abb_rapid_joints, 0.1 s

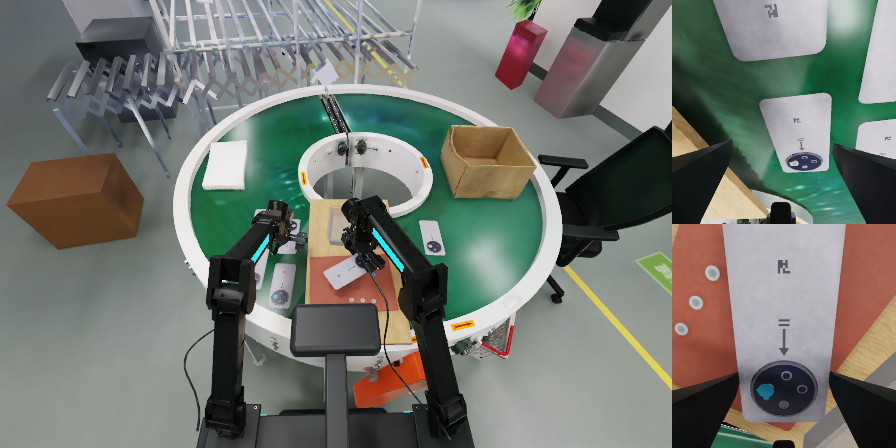R joints 25 133 128 -84 3 81, 417 -75 123, 2 -3 -100, 84 54 0, 74. L joints -8 130 103 -37 4 2, 535 172 62, 43 -11 -89, 19 98 -2, 83. Camera -104 27 922, 64 -2 -76, -1 -100 2
T_ROB_R: MoveAbsJ [25.2,132.7,127.8,-83.7,3.2,81.1], vmax, fine, tool0;
T_ROB_R: g_MoveTo 73.8;
T_ROB_L: MoveAbsJ [-7.6,130.1,103.0,-36.9,3.7,2.0], vmax, fine, tool0;
T_ROB_L: g_MoveTo 82.6;

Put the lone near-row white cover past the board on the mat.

T_ROB_R: MoveAbsJ [27.5,135.5,131.9,-85.8,4.4,87.0], vmax, fine, tool0;
T_ROB_R: g_MoveTo 59.0;
T_ROB_L: MoveAbsJ [-8.4,124.7,97.1,-34.5,7.9,8.1], vmax, fine, tool0;
T_ROB_L: g_MoveTo 83.8;
